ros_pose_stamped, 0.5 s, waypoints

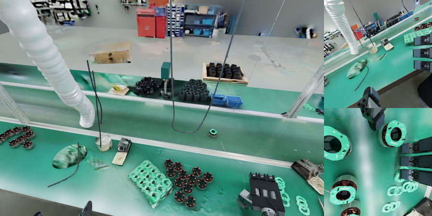R 301 -409 23, -19 -13 -97, -52 85 -1, 71, tips -113 -56 137, -127 -135 138, -103 -155 138, -78 -172 130. L 218 409 141, 89 29 -35, 30 -95 -3, 114, tips -111 41 144, -161 175 130, -136 197 130, -109 215 122. Base. Camera 41 2 819, 75 0 -66, 0 -100 0
right_pose: {position: {x: 0.3007, y: -0.4090, z: 0.0232}, orientation: {x: 0.268, y: -0.956, z: 0.034, w: 0.111}}
right_gripper: {position: 0.0706}
right_thumb: {thumb_x: -0.1128, thumb_y: -0.0556, thumb_z: 0.1372}
right_index: {index_x: -0.1272, index_y: -0.1345, index_z: 0.1382}
right_middle: {middle_x: -0.1035, middle_y: -0.1554, middle_z: 0.1379}
right_ring: {ring_x: -0.0777, ring_y: -0.1725, ring_z: 0.1303}
left_pose: {position: {x: 0.2184, y: 0.4090, z: 0.1409}, orientation: {x: -0.815, y: -0.117, z: -0.560, w: 0.098}}
left_gripper: {position: 0.1140}
left_thumb: {thumb_x: -0.1114, thumb_y: 0.0414, thumb_z: 0.1442}
left_index: {index_x: -0.1611, index_y: 0.1745, index_z: 0.1298}
left_middle: {middle_x: -0.1361, middle_y: 0.1970, middle_z: 0.1296}
left_ring: {ring_x: -0.1087, ring_y: 0.2148, ring_z: 0.1216}
base: {forward: 0.0000, left: 0.0000, turn_left: 0.000}

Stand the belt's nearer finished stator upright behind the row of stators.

right_pose: {position: {x: 0.3008, y: -0.4062, z: 0.0317}, orientation: {x: 0.269, y: -0.956, z: 0.033, w: 0.112}}
right_gripper: {position: 0.0701}
right_thumb: {thumb_x: -0.1128, thumb_y: -0.0557, thumb_z: 0.1371}
left_pose: {position: {x: 0.2183, y: 0.4090, z: 0.1409}, orientation: {x: -0.815, y: -0.117, z: -0.560, w: 0.098}}
left_thumb: {thumb_x: -0.1116, thumb_y: 0.0414, thumb_z: 0.1441}
left_index: {index_x: -0.1606, index_y: 0.1740, index_z: 0.1301}
left_middle: {middle_x: -0.1355, middle_y: 0.1963, middle_z: 0.1300}
left_ring: {ring_x: -0.1087, ring_y: 0.2147, ring_z: 0.1216}
